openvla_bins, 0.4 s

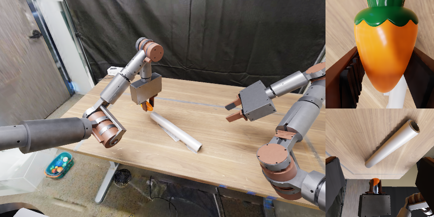R 271 16 625, -65 45 61, -25 63 -74, 64. L -70 -12 746, 0 76 65, 69 -47 55, 35. Base. Head 14 40. Camera 592, 0 -76 -65

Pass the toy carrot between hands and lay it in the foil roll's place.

128 128 128 128 128 128 222 146 132 126 129 190 181 109 128 128 128 128 128
